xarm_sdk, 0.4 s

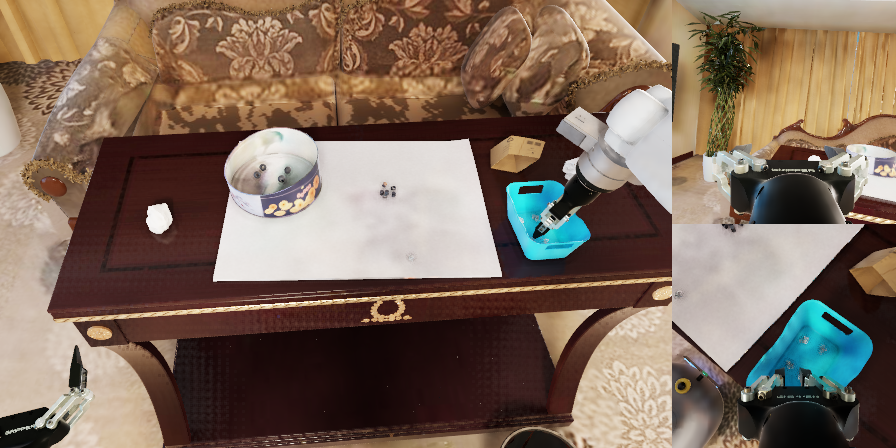R 680 -347 38, 18 15 -97, 63 -77 0, 21. L 419 428 149, 98 17 5, 17 -98 8, 103. Camera 86 58 765, 66 -3 -75, -5 -100 0
right.set_servo_cartesian([680.2, -347.2, 37.8, 179.9, -13.6, 39.3])
right.set_gripper_position(172)
left.set_servo_cartesian([418.7, 428.0, 149.2, 57.8, -84.4, 132.1])
left.set_gripper_position(850)

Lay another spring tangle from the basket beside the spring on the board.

right.set_servo_cartesian([681.2, -346.9, 35.2, 180.0, -13.8, 39.3])
right.set_gripper_position(169)
